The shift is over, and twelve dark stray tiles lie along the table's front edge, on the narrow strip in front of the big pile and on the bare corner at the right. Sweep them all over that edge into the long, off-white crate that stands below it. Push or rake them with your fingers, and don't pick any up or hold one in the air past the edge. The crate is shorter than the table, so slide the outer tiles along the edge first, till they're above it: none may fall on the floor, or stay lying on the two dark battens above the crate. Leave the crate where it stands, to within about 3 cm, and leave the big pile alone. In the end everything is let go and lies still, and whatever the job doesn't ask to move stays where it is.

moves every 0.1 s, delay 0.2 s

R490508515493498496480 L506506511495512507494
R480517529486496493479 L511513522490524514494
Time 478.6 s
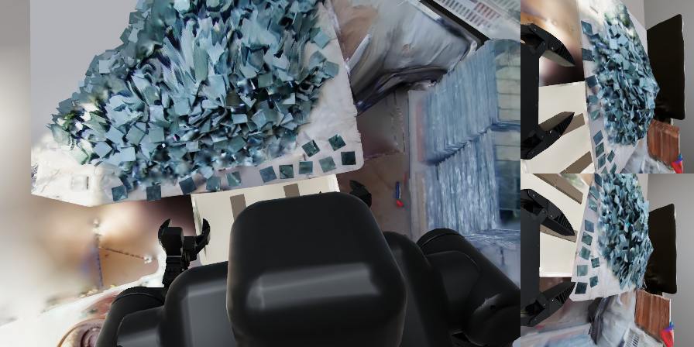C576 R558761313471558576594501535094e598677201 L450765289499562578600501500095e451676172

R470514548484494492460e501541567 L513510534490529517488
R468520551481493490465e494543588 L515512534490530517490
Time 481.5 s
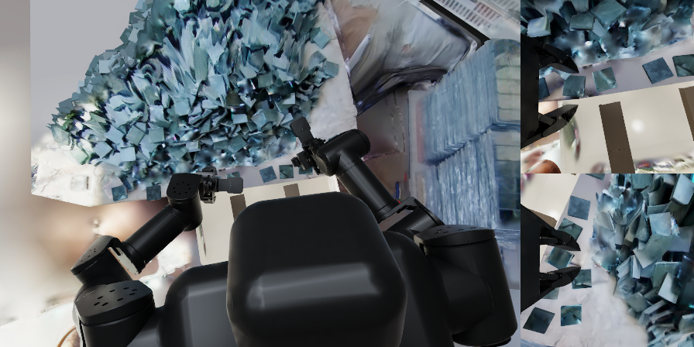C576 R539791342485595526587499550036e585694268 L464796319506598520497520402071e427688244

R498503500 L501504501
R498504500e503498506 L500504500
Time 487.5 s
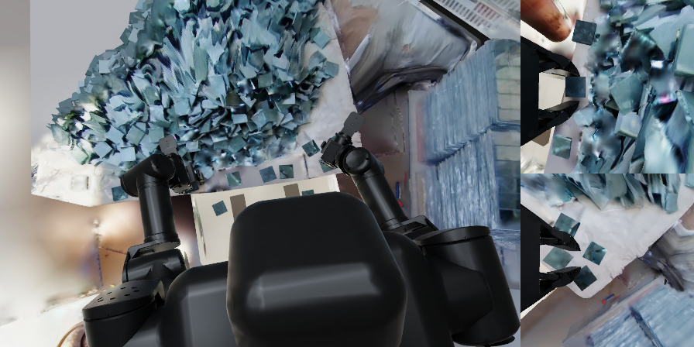C576 R568792345516596525584499446036e586696260 L444794319500600503595499531053e449694251

R490502486e508500491 L510500501500518502500
R488502482e509500489 L507500501501518503500e481494502
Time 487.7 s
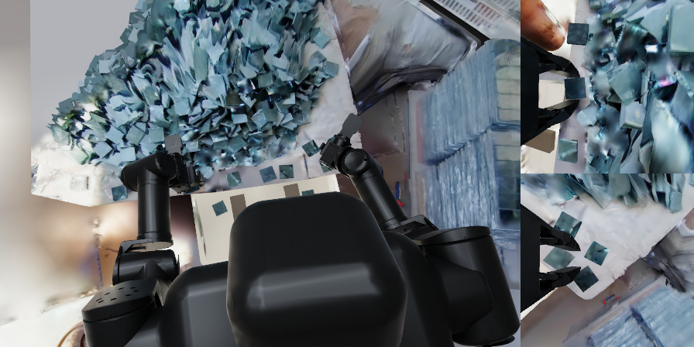C576 R567792344516596525584499446036e586696260 L446794319499600503598501518051e446693251

R487501479 L508500499502519503500e479495498
R486501476 L506501498503519504500
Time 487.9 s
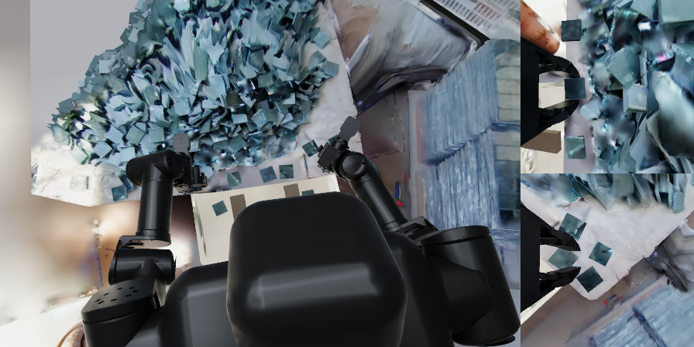C576 R565792341517595525584500446036e587696258 L449794319498600504600502506050e443692252

R484501476 L509501497504519503500
R484501477e506500486 L510500495504518502500
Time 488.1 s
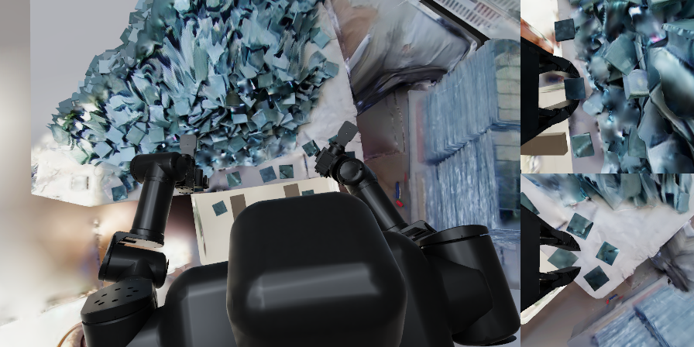C576 R562792337517595525584499446036e587696255 L450794319496600507600504493050e439691251

R484501477e508499488 L509501492502517502500
R486501477 L510502492501517502500
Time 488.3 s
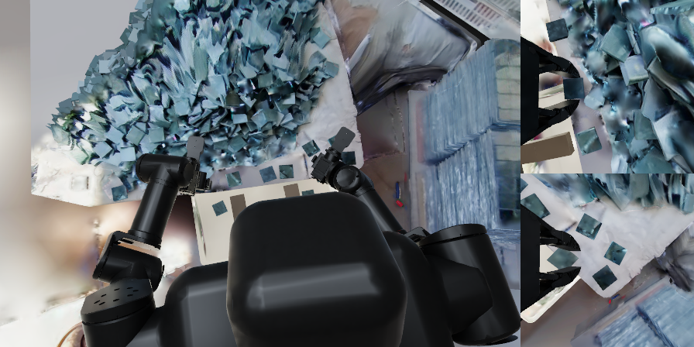C576 R559792332516596524584500445036e588696252 L452794319496599511598506480050e436691250

R486492489500488501500 L518502489498511495512
R487482503500477501500 L525502484495505488512
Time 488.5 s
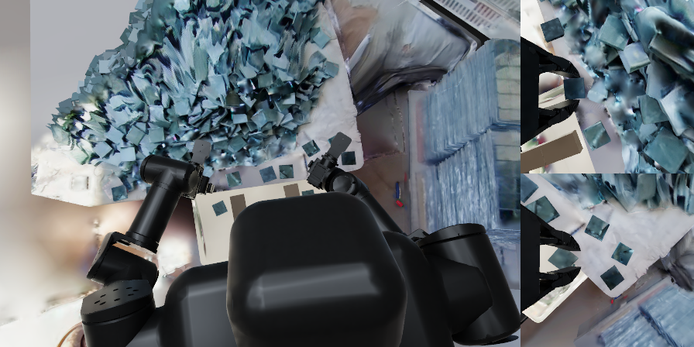C576 R557793328517596525584499446036e590696250 L454794317496599512595508469050e434690249

R490485529501469500500 L525502482495502489510e492497499
R487494546501464500500 L524501482497503493505e495499496
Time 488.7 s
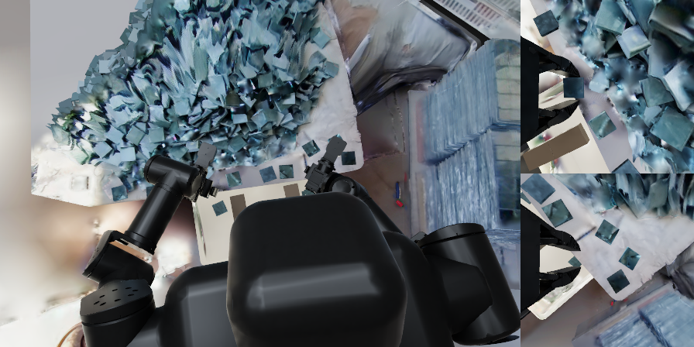C576 R554790327512596526592499460036e593695252 L460795314505600508594498465058e433690249

R491499551501466500500 L508493486498499497500
R494501546501469499500 L492485489498494500500
